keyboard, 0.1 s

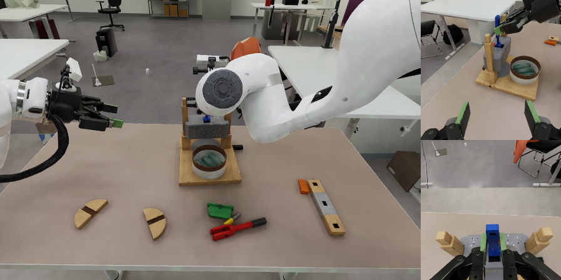R -1 357 660, -8 54 84, 100 0 10, 16. L -244 343 548, 79 44 42, 47 0 -88, 81. Camera 563, 2 61 79, 100 -3 0

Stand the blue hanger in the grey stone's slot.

R> w1 x16
